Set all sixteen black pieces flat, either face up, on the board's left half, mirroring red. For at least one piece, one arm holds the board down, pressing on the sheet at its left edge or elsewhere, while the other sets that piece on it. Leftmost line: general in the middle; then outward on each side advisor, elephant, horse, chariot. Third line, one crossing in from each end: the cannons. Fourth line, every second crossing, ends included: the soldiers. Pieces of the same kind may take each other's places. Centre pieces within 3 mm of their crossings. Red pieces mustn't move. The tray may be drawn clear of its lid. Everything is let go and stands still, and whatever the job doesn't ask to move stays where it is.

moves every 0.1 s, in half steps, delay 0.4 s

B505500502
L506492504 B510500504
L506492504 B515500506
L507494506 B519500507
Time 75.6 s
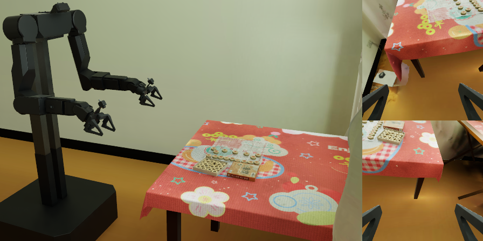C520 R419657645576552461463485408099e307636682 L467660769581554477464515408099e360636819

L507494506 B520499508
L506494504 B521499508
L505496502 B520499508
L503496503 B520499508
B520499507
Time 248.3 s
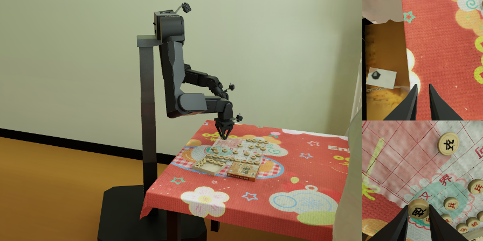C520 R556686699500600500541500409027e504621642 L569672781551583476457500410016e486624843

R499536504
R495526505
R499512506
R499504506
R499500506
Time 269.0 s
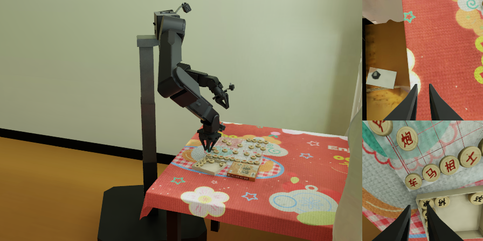C520 R532687657495600507572508431021e499585611 L569672781551583476457500410016e486624843

R512518504
R508508497
R509504495
R508502497
R508500499
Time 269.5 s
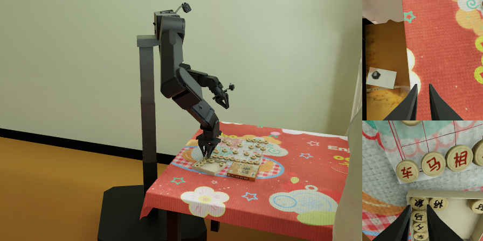C520 R531692653493600504582508444021e501585612 L569672781551583476457500410016e486624843

R508500499
R508500499
R506500499
hold
hold
hold
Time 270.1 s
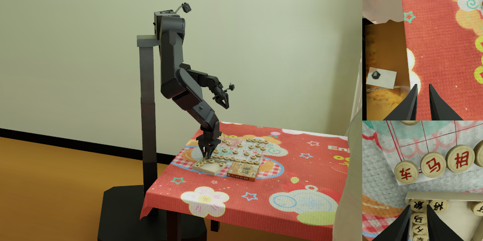C520 R532693653493600504582508444021e502586612 L569672781551583476457500410016e486624843

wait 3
R496500501
R494502503
R496504503
R496508503
R496510499
R498512498
R500506498
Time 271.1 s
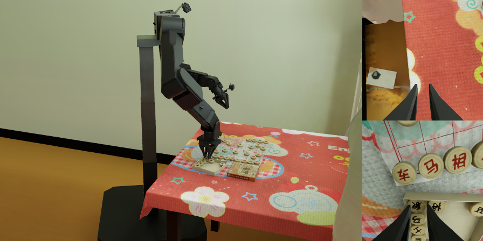C520 R532693653493600504583508444021e502586612 L569672781551583476457500410016e486624843

R500506500
R505504495498500498511
R509502491497500496511
R514502488497502496517
R514502488497502496513
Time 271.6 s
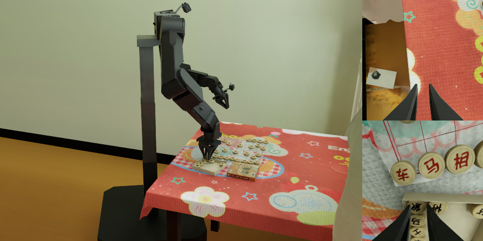C520 R532694653493600504583508445021e502586613 L569672781551583476457500410016e486624843

R507502491496502497508
R501502494
R500494498
R500488502
R500480502
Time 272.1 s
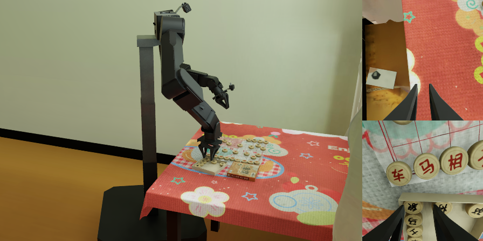C520 R533694652495600503584506446039e502586613 L569672781551583476457500410016e486624843

R497476504
R509480491500500498495
R521488481500500498495
R529496476498502498504
R538498473497504496507
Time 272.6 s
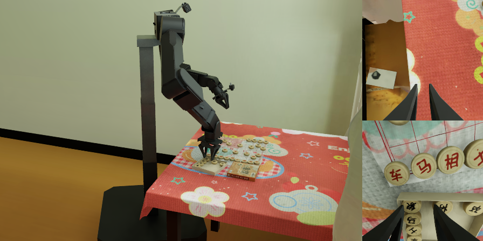C520 R534692652496600502583505445040e503586612 L569672781551583476457500410016e486624843

R531504476495504493505
R520510484497502494500
R511510489
R508508497499502496500
R508504501
